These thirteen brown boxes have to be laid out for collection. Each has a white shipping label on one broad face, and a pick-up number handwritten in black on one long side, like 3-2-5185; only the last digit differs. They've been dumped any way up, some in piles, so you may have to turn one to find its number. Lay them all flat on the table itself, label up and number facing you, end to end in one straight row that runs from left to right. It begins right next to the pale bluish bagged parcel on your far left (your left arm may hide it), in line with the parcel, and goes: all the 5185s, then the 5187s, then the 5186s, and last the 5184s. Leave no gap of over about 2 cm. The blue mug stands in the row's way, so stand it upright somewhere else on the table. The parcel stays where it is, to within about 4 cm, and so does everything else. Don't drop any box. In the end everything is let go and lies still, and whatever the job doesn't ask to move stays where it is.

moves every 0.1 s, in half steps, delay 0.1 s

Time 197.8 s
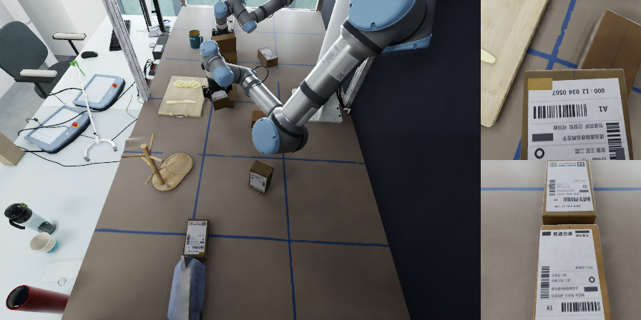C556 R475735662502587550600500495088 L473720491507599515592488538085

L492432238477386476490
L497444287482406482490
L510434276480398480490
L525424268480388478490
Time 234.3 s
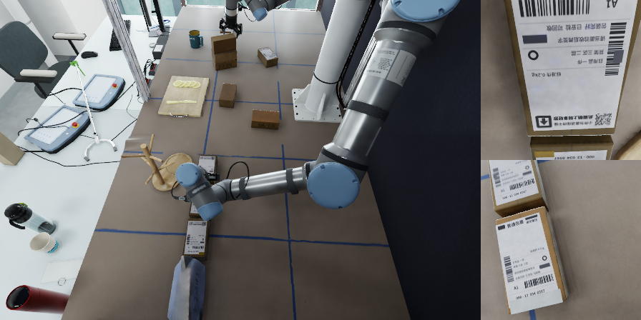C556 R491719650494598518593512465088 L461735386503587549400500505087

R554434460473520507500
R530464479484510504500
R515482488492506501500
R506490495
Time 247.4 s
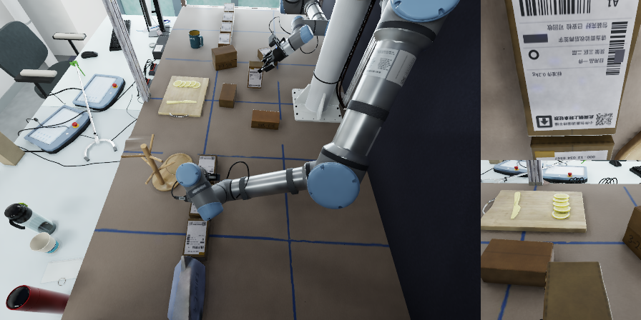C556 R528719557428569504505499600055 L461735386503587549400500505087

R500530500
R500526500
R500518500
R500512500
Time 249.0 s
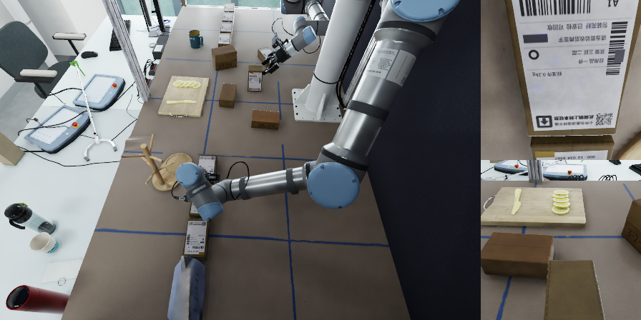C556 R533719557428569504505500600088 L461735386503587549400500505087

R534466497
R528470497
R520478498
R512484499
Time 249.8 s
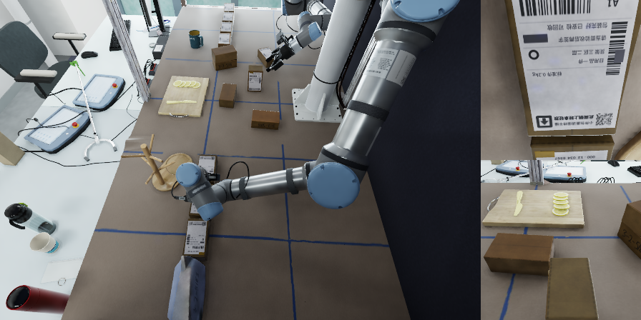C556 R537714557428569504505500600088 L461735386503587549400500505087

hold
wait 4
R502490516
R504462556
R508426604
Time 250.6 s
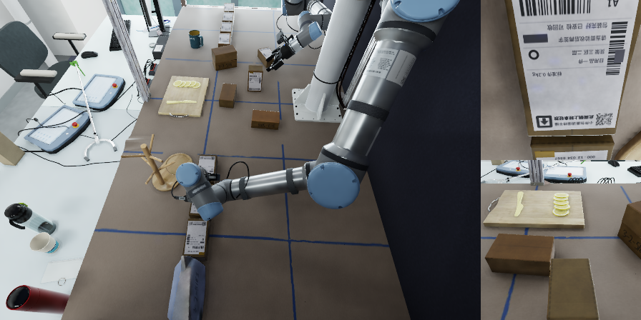C556 R537713557428569504505500600088 L461735386503587549400500505087

R508390644
R508370658
R504382638
R502412598
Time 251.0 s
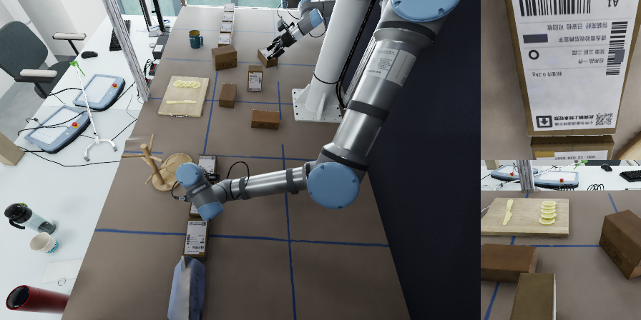C556 R539700574428569504506500600088 L461735386503587549400500505087

R500446560
R501470532
R502486516
R501494508
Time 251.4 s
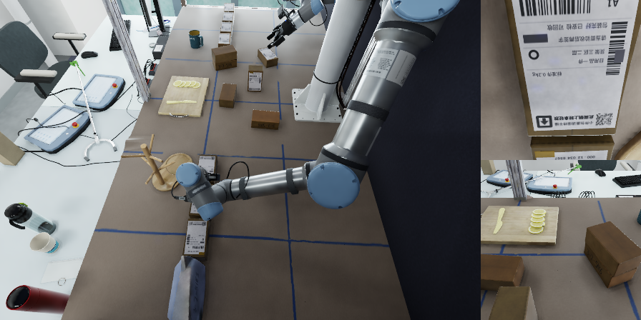C556 R539694581428569504506500600088 L461735386503587549400500505087

R500498504
hold
hold
hold
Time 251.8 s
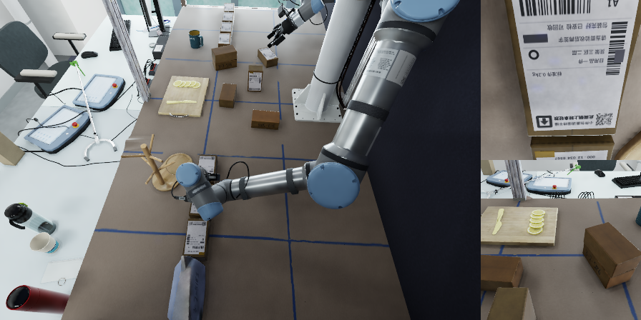C556 R539693581428569504505500600088 L461735386503587549400500505087

L504500516
L516498555500502502500
L535492613500504504500
L564484678503508508500
L596468736505510510500
L584472697505508508500
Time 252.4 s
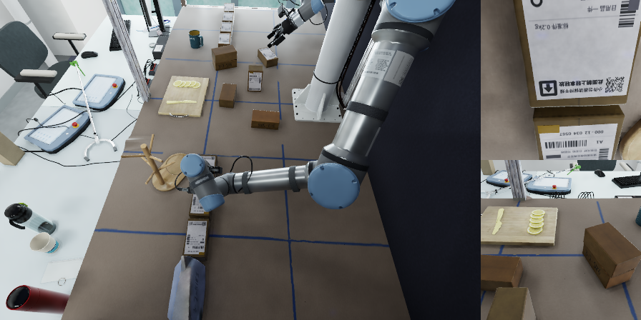C556 R539693581428569504505500600088 L464734397502587549400498507087

L608454718507508507500
L629438724511508507500
L608446678509506505500
L621434681511504505500
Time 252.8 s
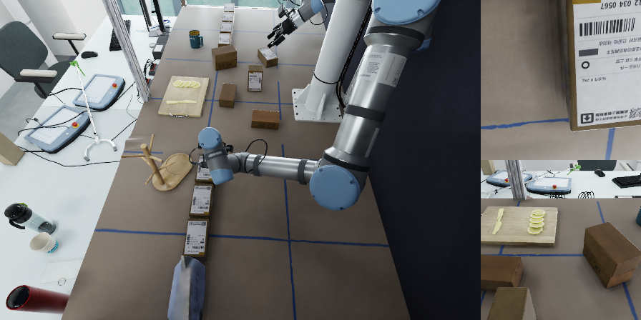C556 R539694581428569504505500600088 L478728427500586552401494510087

L617430661513504505500
L602436632510502503500
L576452593508502501500
L550470557
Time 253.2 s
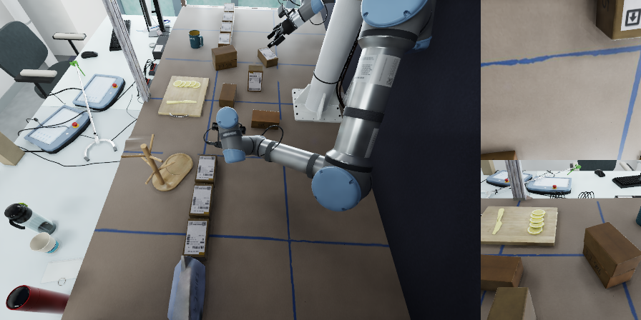C556 R539694581428569504505500600088 L491720445499583555401492511087

L529484531
L516494517
L509498507
L506500503
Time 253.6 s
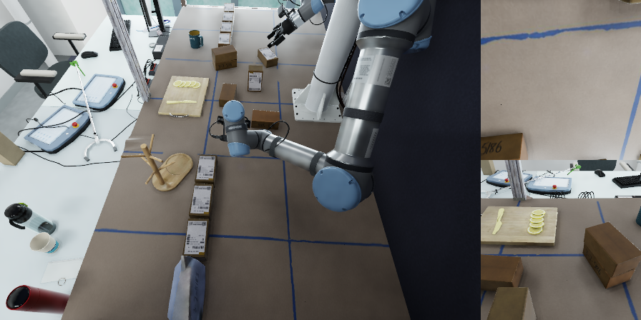C556 R539694581428569504505500600088 L494718448499583556401492511087

L504500502
hold
hold
hold
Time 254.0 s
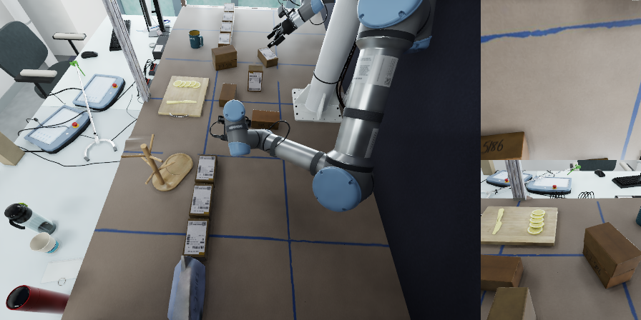C556 R539694581428569504505500600088 L494718449500583556401492511087

L500508540504500502500
L509526648516502502500
L536538798534500501500
L536534776530500499500
L532524720526500499500
L577512802537498492500
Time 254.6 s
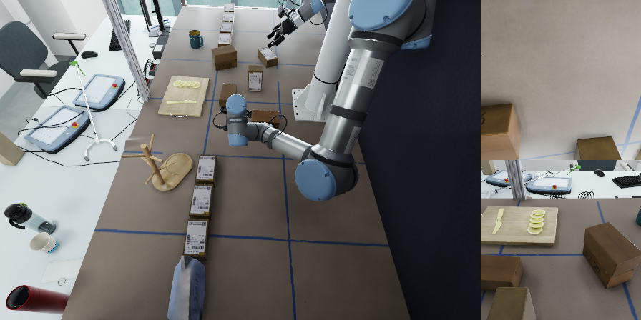C556 R539694581428569504505500600088 L497722477500576565401490511087

L566506737531498493500
L623488839547496485500
L603484769539496486500
L582484701529496489500
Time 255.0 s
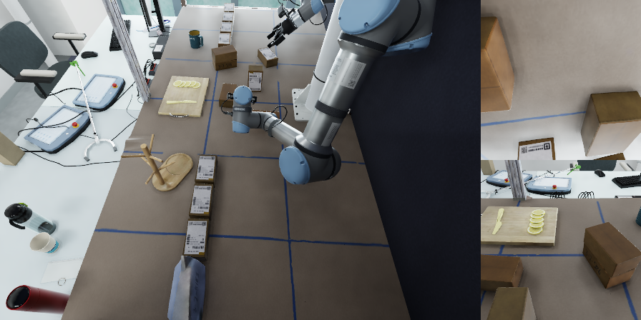C556 R539694581428569504505500600088 L507723511502565576401492509087

L609468728535494484500
L610464710532494483500
L591468670527496485500
L564476616519498490500
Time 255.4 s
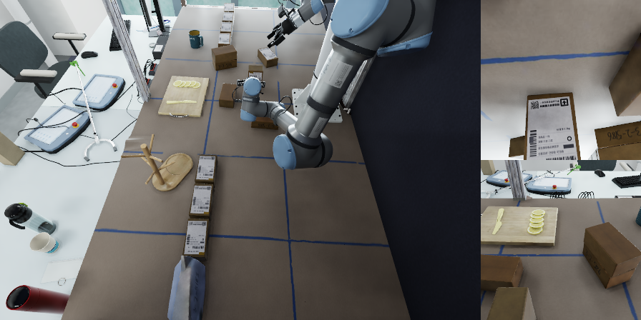C556 R539694581428569504505500600088 L520719536504554584400498506087

L537486565512498495500
L517492532506500497500
L508496515
L503498508
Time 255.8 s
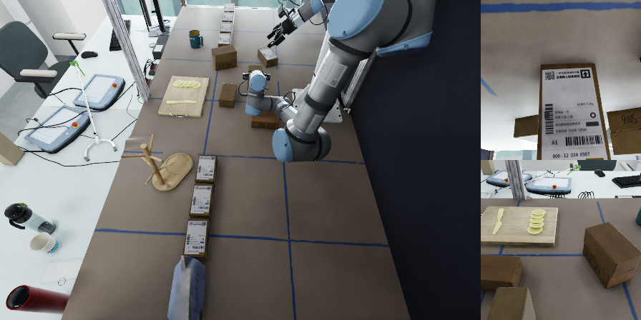C556 R539694581428569504505500600088 L524717544504550586400500505087

hold
hold
hold
hold
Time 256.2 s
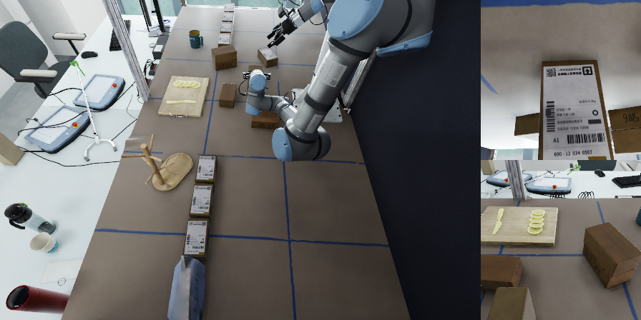C556 R539694581428569504505500600088 L524717544505550586400500505087

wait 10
L499502506501488506500
L499506510501476514500
L500510516502464520500
L502514518500458524500
L502518524500466520500
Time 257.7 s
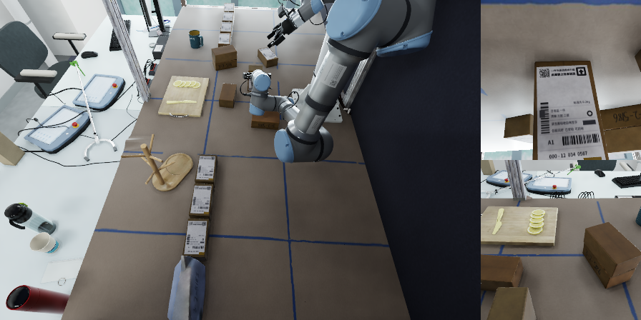C556 R539694581428569504505500600088 L523718546492549587400494495087

L505520530499476514500
L505520530501486508500
L497516526500494504500
L488514521
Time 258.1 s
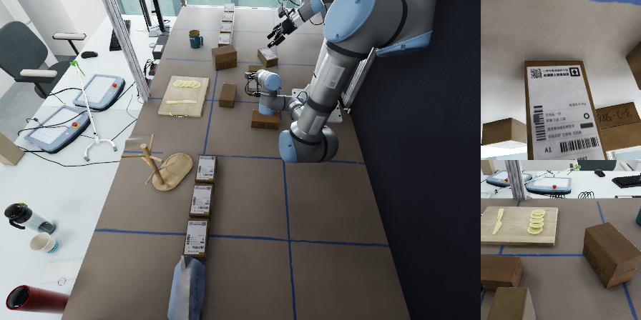C556 R539694581428569504505500600088 L523720548481549585402488485087

L490510517500506496500
L492510517499514492500
L496510519501524486500
L500512522500532482500
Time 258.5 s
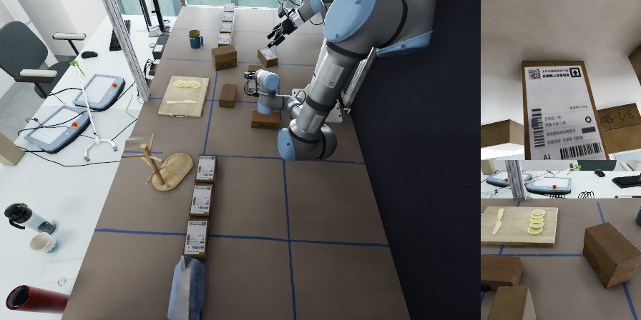C556 R539694581428569504505500600088 L522721551485549586401490488087

L502514524500530482500
L505514526498526484500
L507514525499520488500
L507514525499518490500
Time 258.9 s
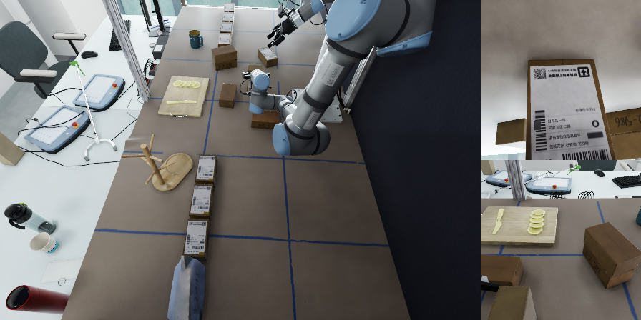C556 R539694581428569504505500600088 L522723553497550587400496499087

L506514523499512492500
L504512522500508496500
L504508518
L501506512
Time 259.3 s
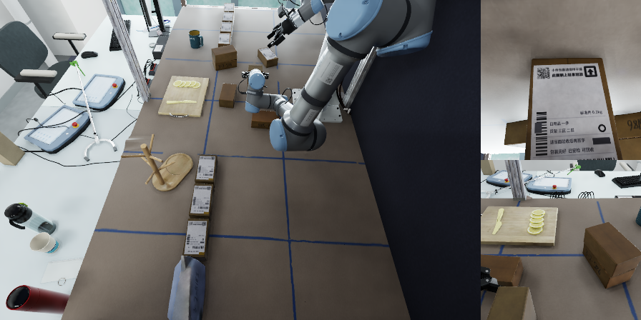C556 R539694581428569504505500600088 L523725556504550586400500505087

L501502508500502500460
L501500506500500500460
L500496504500500500460
L500494502
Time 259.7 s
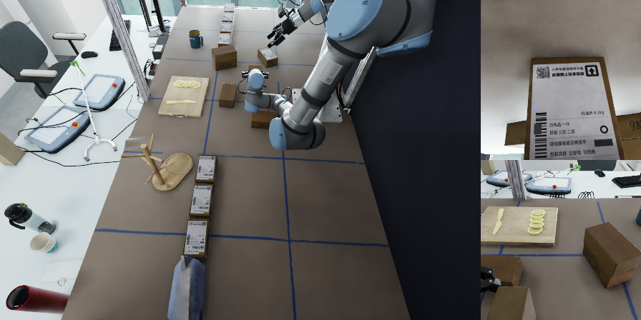C556 R539694581428569504505500600088 L523725557504550586400500505086

L500482502500500500460
L500470502500500500460
L500460500502500500460
L500456500
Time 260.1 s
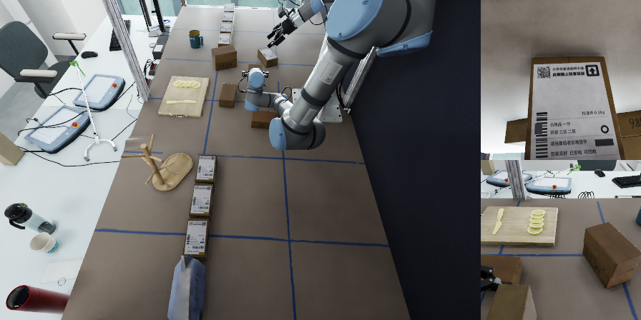C556 R539694581428569504505500600088 L523723557504550586400500505085

L500460498
L500472500
L500482498
L500490500
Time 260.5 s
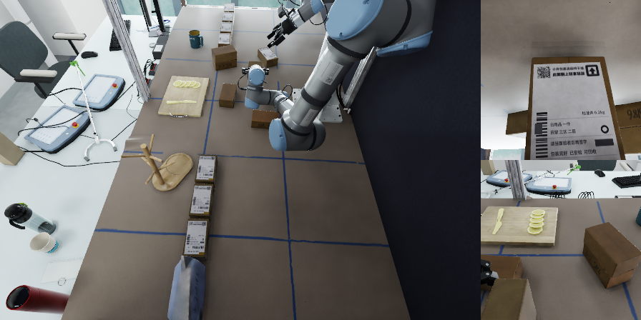C556 R539693581428569504505500600088 L523718557504550587400500505085

L502496498
L502498500
hold
hold
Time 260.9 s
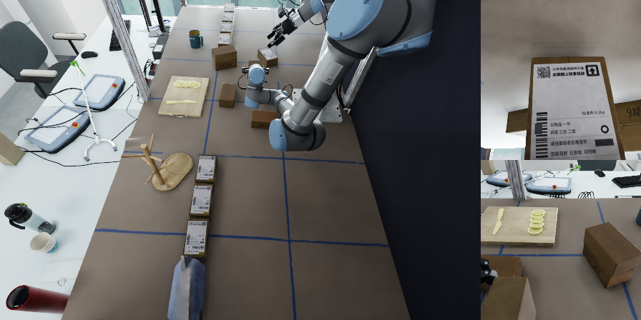C556 R539693581428569504505500600088 L523718557504550587400500505085

L498498498498502500490
L493494493499504506490
L482484484495508515490
L471474471494514525490
L460462458493520535490
L450450445492526543490
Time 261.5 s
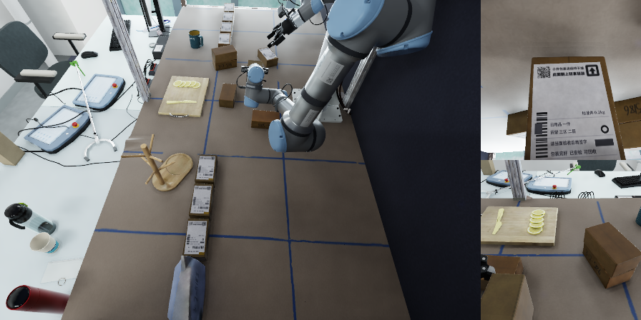C556 R539693581428569504505500600088 L521715555505552586401493509085

L443440433489532551490
L438428422488536558490
L435420412486540562490
L436412404487544566490
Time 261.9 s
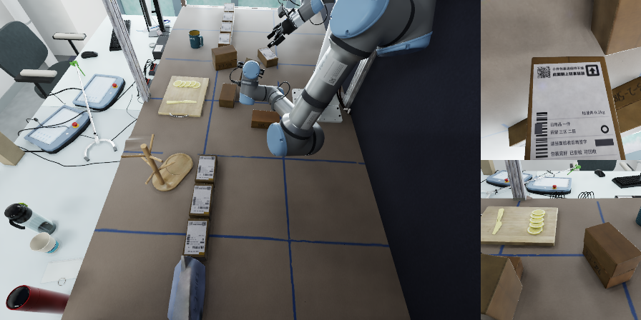C556 R539693581428569504505500600088 L515709548504556583405476521085

L439404396487548568490
L445400391487550568490
L450396386485552568490
L458394386485552566490
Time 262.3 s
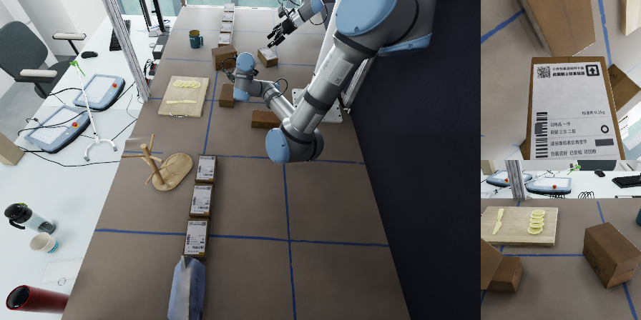C556 R539693581428569504505500600088 L507696534503562578424450543085

L467394387486552564490
L475398388486550560490
L481402395487548556490
L488410403489544549490
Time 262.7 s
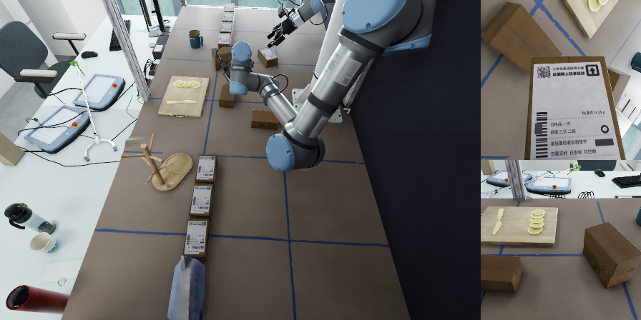C556 R539693581428569504505500600088 L503684520503568574451437560085

L493418412490540543490
L496430424492534537490
L500444440495528529490
L500460456496520520490
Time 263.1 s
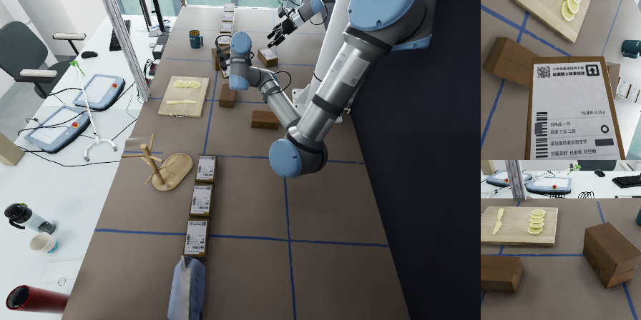C556 R539693581428569504505500600088 L502674510502571571472433569085

L499474472497514512490
L500484484499508508490
L499492492
L500496496
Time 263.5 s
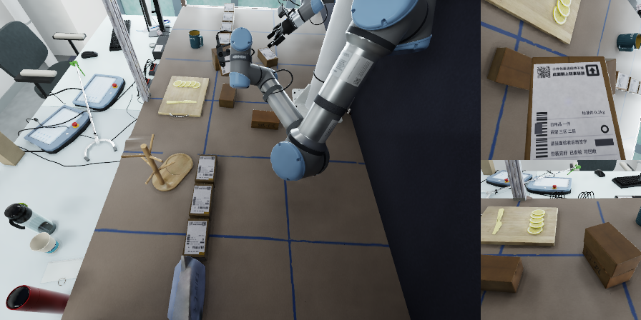C556 R539693581428569504505500600088 L502671507502572570480432570085

hold
hold
L498502498
L494506497498504502490
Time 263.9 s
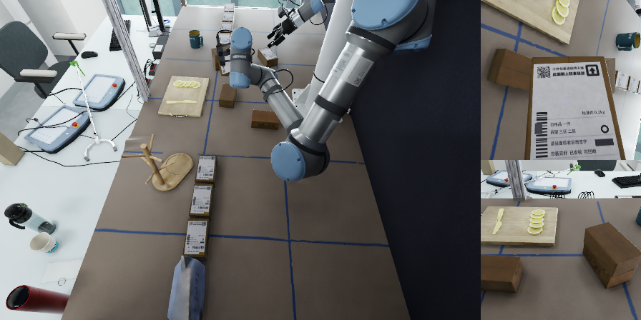C556 R539693581428569504505500600088 L502671507502572570481432571085

L487514493499506506490
L481526488497512510490
L472538481496516517490
L463548474494522521490
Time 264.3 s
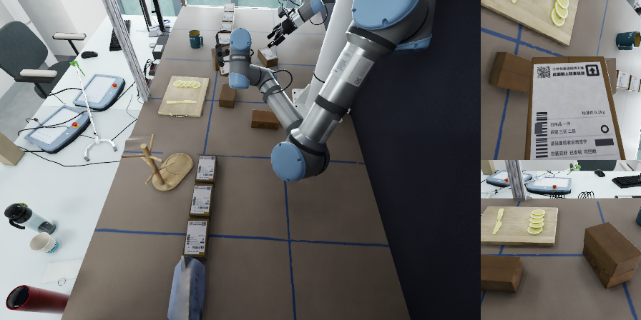C556 R539693581428569504505500600088 L501673506502572569485432572085

L456558466495528527490
L450568459493532531490
L445576451491538535490
L440584444492542537490
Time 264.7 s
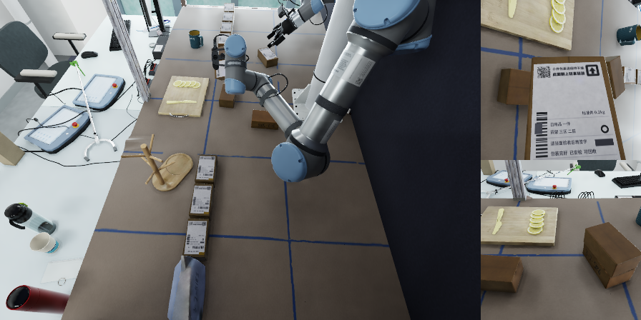C556 R539693581428569504505500600088 L495680501502574567502433574085

L435590434490546539490
L432596426490548541490
L431600418490552543490
L431602412490554545490
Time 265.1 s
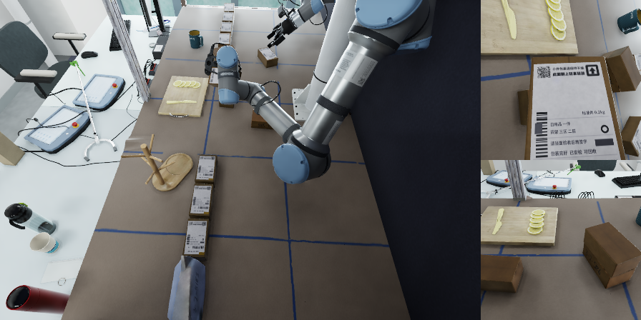C556 R539693581428569504505500600088 L489689495502577564524438574085

L430604405490558545490
L431606398490560545490
L433606392490560545490
L436606386490562545490
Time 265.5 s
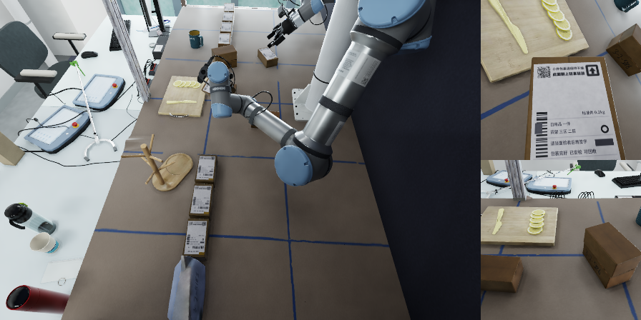C556 R539693581428569504505500600088 L479703482501580560556449566085

L440604381490562543490
L446602379490562543490
L449598376490562541490
L455594376492562541490
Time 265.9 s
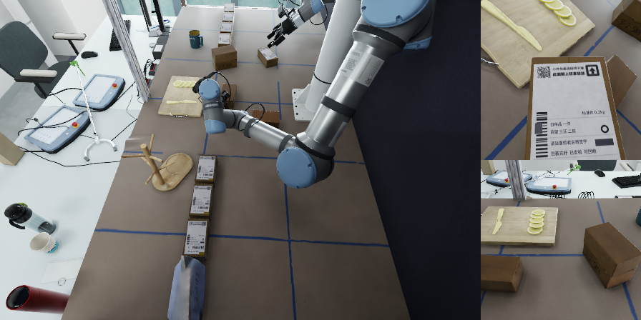C556 R539693581428569504505500600088 L472715468501583556579465550085

L459588375492560539490
L464584379494558537490
L470578382493556533490
L474572386493552531490
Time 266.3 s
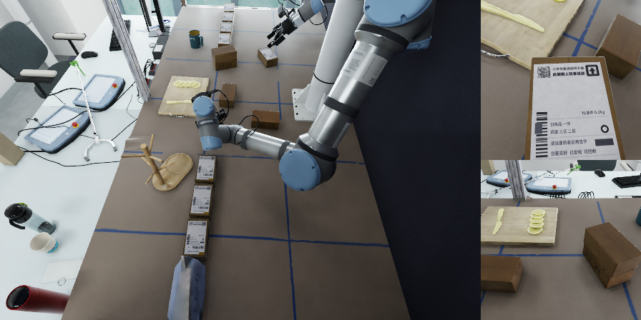C556 R539693581428569504505500600088 L467726453502585553594480529085

L479566394495548529490
L482558401494544525490
L487552411496540522490
L490544421496536519490
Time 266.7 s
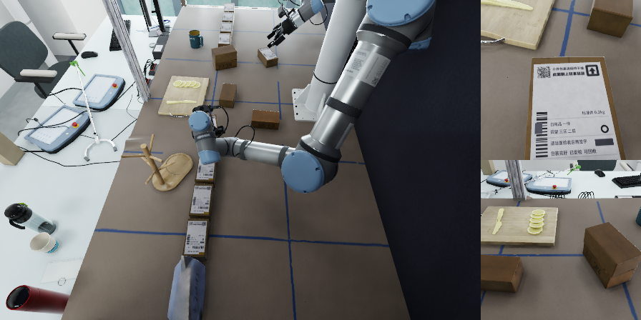C556 R539693581428569504505500600088 L465733441502586551599492510085

L493538432498530516490
L495530446497524512490
L496522462499516508490
L498514476499510506490
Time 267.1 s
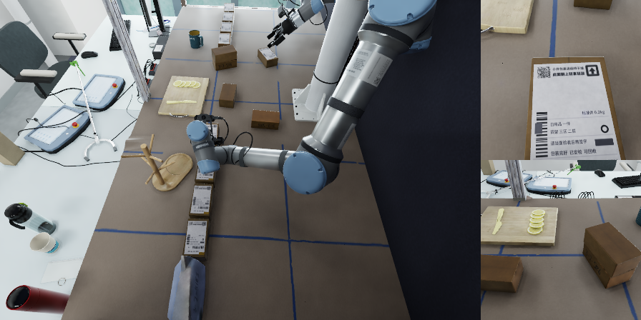C556 R539693581428569504505500600088 L464737433502587550600499497085

L499508486500506502490
L499504492
L500504496
hold
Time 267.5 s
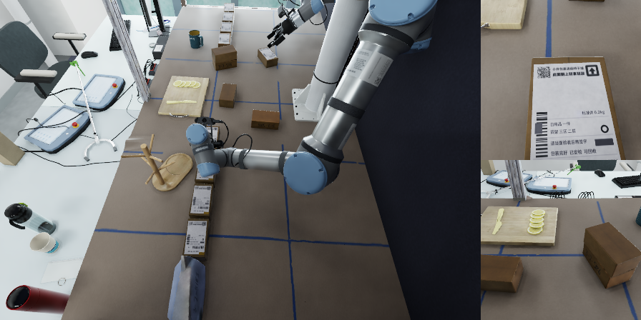C556 R539693581428569504505500600088 L464738431503587550600500495085

hold
hold
hold
hold
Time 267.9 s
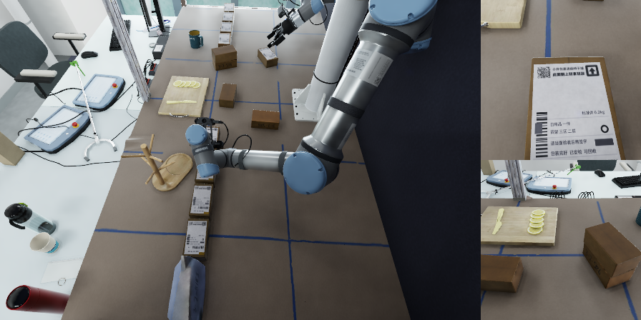C556 R539693581428569504505500600088 L464739431503587550600500495085

hold
L500510500
L502524500
L502530500
L502536500
L504538502
